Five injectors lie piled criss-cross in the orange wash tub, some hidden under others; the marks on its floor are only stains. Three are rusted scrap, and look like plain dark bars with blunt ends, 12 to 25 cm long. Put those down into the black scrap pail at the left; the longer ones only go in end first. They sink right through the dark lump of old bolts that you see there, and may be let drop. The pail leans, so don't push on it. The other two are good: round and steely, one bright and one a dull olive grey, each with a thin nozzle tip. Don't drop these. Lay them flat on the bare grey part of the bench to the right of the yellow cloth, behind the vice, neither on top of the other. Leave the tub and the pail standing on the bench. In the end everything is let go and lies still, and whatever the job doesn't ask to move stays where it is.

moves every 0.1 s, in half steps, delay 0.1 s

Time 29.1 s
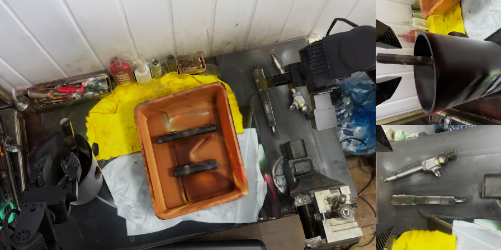C575 R566741347494596526402500479103e613654276 L434717292495564576400496497046e394640181

L609534545474558520500e456516679
L620548550470564522500
L624548552470564520500
L628546558472564520500
L630544558472564520500
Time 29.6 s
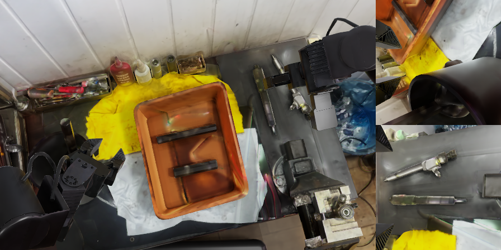C575 R566741347494596526402500479103e613654276 L459729300515584552414485549046e390646223

L632544555473564518500
L630546552471564518500e632532683
L615544547474558520500e641520650
L611540539475550516500
L584532529481542513500
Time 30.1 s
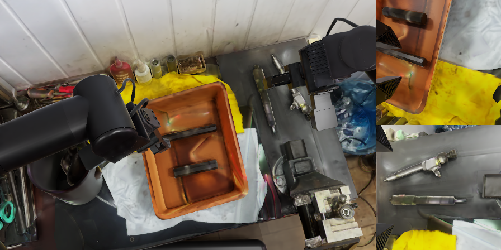C575 R566741347494596526402500479103e613654276 L486741312519597518454493589046e415653267

L566520525487532511500
L543514517491522509500
L533508515496516506500e554470526
L513504509498508504500e527476512
L501498508
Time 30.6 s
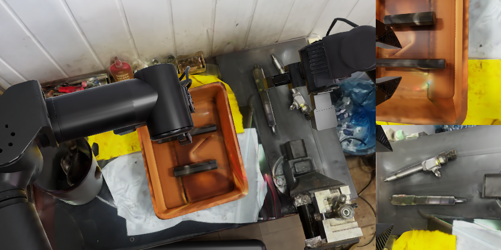C575 R566741347494596526402500479103e613654276 L499747316514599503475501597046e435649280

L500496504
hold
hold
L504514500
L506530498
L508550497
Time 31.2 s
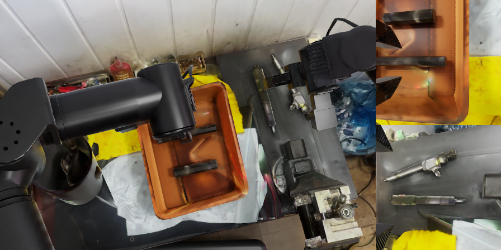C575 R566741347494596526402500479103e613654276 L499748317513599503476500597046e437648280

L508560497
L506554496
L506544496
L506534496
L504530496
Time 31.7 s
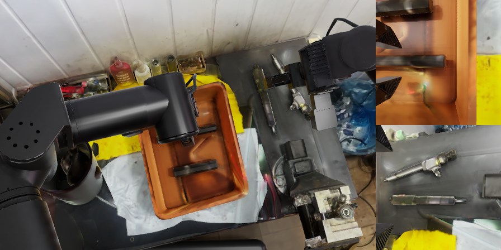C575 R566741347494596526402500479103e613654276 L501759317513599503476500597046e440654281

L502522498
L502518498
L504510498500500500460
L502506498500500500460
L502502498500500500464
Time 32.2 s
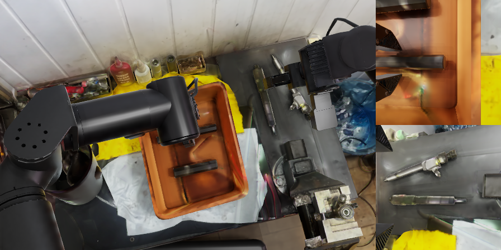C575 R566741347494596526402500479103e613654276 L501763317513599503476500597030e441657281

L500502500502500500480
L500502500502500500480
L500502498500500500480
hold
hold
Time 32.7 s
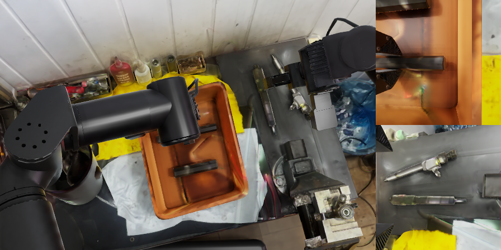C575 R566741347494596526402500479103e613654276 L501763317513599504476499597022e440656281

L500492498
L500482498
L498452500500500498490
L497420508504498496490
L481390509511492493490
L467374505515486489490
L446368502521478484490
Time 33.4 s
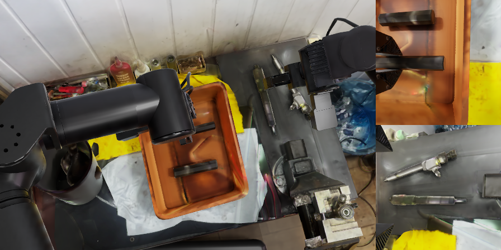C575 R566741347494596526402500479103e613654276 L499748314515599506472499596022e432651277

L434368501526474480490
L414376493528468476490e364460395
L406382493530464474490e366466367
L390394489534460473490
L385404487536458471490
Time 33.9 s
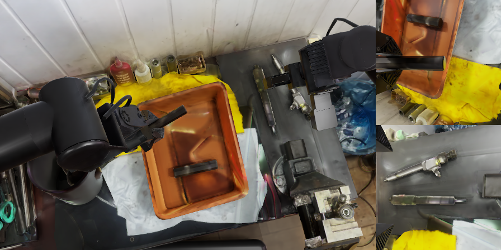C575 R566741347494596526402500479103e613654276 L481719311529590533447487584022e403643253

L372424476537454469490
L364438473539450467490
L354458466539446465490
L351472460539444465490
L361490457533448466490e563450308
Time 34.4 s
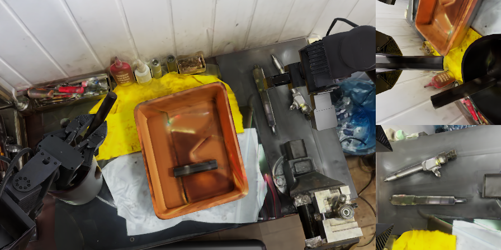C575 R566741347494596526402500479103e613654276 L450702307531560573414484549022e389641196

L379496460529454468490e560454374
L401514462518464475490
L418514471516470479490
L449502486515480487490
L464498493511486491490
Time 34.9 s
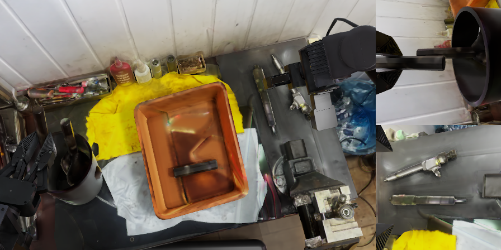C575 R566741347494596526402500479103e613654276 L426702300515537592401498517022e400636168

L482492501506494494490e502498498
L494490504e498494504
L502494502
L502492504
L502490504
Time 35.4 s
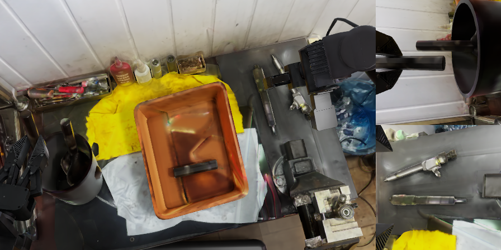C575 R566741347494596526402500479103e613654276 L422702299512534593401501512022e401636166

L502492504
L502494504
L502496502
L500496502
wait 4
L500516498
L502532494
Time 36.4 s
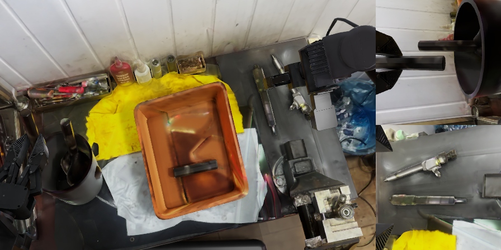C575 R566741347494596526402500479103e613654276 L422701299512532594401501513022e401637167

L501562486
L501580484
L501584486498498500528e472522544
L503572490498500500528e472520550
L509556493496502500524
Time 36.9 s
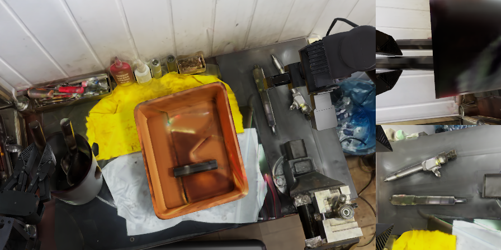C575 R566741347494596526402500479103e613654276 L422715297511530595401500512031e397641172

L501546490494500500510
L500522496
L498514496
L498510496
L498510496
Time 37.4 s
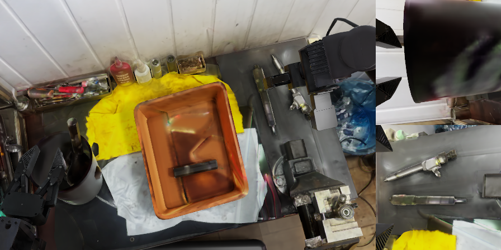C575 R566741347494596526402500479103e613654276 L423720297512531594401501512047e395644177

L498510496
L498510494
L498510496
L498506496
L500504498
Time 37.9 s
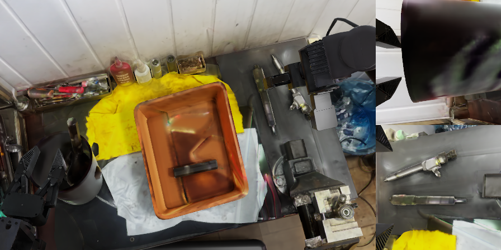C575 R566741347494596526402500479103e613654276 L423721296512532594401501512047e395643177

hold
hold
L500490494
L499480490
L513468487496506504500
L527466484491512507500
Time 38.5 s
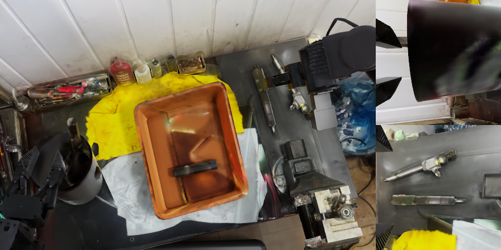C575 R566741347494596526402500479103e613654276 L423719295513533593401500513047e395641175

L559472487485524515500
L583484487478532522500
L615498493474542526500e478454554
L631514498470550530500e461474593
L647528498466556529500
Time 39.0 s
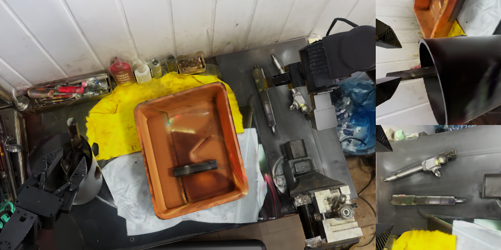C575 R566741347494596526402500479103e613654276 L441717292527554579409488539047e395633180

L650524502468556530500
L650526508470556528500
L649528516474556526500
L643542519476554526500
L643550515474552524500
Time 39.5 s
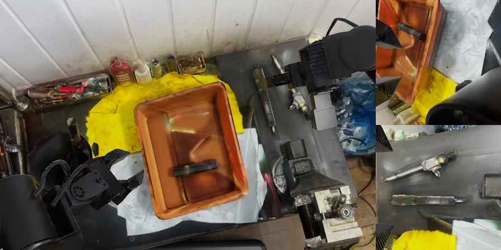C575 R566741347494596526402500479103e613654276 L473729290535585540440487579047e390647224

L628554510474544520500e619582690
L612554507479538516500e625560646
L591550497481528513500
L566542497485524513500
L544526503491516507500
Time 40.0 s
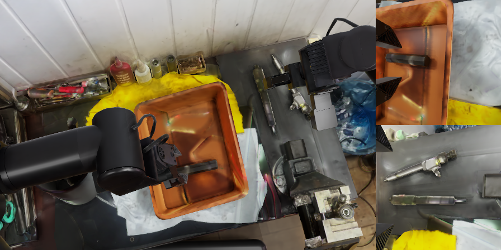C575 R566741347494596526402500479103e613654276 L498743291528595511471497596047e414663264

L532518501496510506500e539476535
L514508501e518474522
L501498508
L500496506
hold
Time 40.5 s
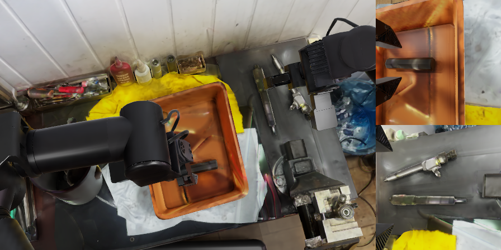C575 R566741347494596526402500479103e613654276 L503746291525597506477500597047e423661271

hold
L504518504
L508538505
L514558499
L518566497e520518506
L515556493e518512505
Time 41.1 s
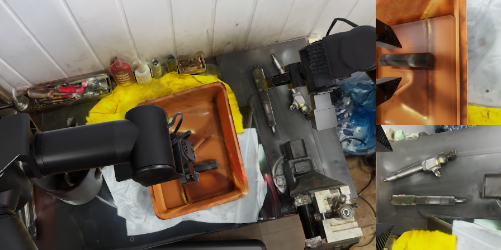C575 R566741347494596526402500479103e613654276 L505754293525597507477499597047e425664271

L508542497
L508526501
L506522496
L504512496498500498460
L502506496498500498460
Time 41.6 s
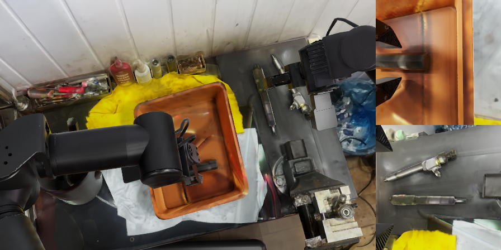C575 R566741347494596526402500479103e613654276 L507762293525597507477499597043e428666272

L500502498498500500462
L498502500500500500478
L498502500500500500478
L498502500500500500478
L498492500
L498482500
L496452500500498500490
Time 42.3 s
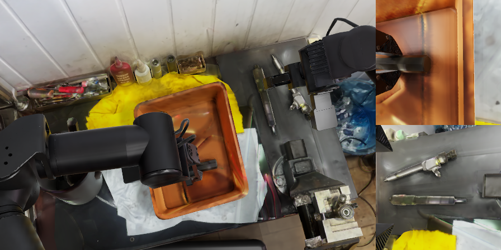C575 R566741347494596526402500479103e613654276 L507762292525597505477500597024e427666272

L500422506504496496490
L485392513511490493490
L467378513515482491490
L442374518521474488490
L426374518525466484490e390440417
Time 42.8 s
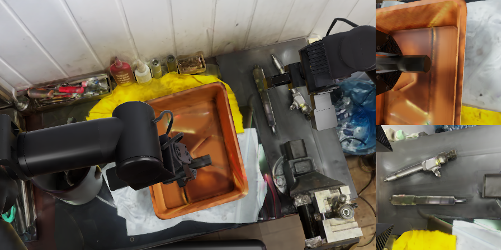C575 R566741347494596526402500479103e613654276 L501741292527595513468496595024e417658266

L407384515528458480490e379444378
L396392516532456480490
L383410513534450479490
L375424510536446477490
L359446503536440477490
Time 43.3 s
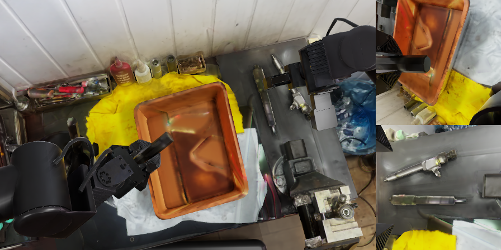C575 R566741347494596526402500479103e613654276 L478715295533581549433483572024e392646232

L354462499536436477490
L348480492534434475490
L348492488534434473490e546422349
L361502485530440474490e537444419
L371514482524446476490
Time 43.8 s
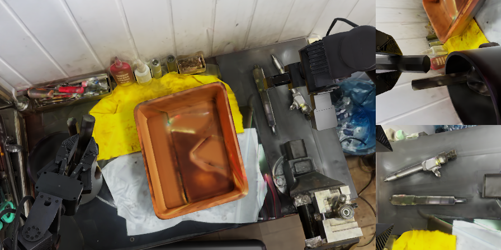C575 R566741347494596526402500479103e613654276 L444705299511550586403486520024e392632184

L399518486518456481490
L426508496517468485490
L456498503515480489490
L469496506513486493490e491510517
L489494507508494497490e493502517
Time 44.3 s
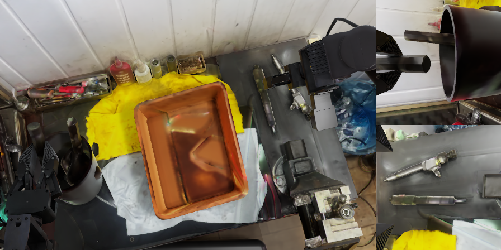C575 R566741347494596526402500479103e613654276 L422708296488536592401499487024e394632179

L504500502
L504496502
L504492504
L504492504
L504492504
L504492504
L502494504
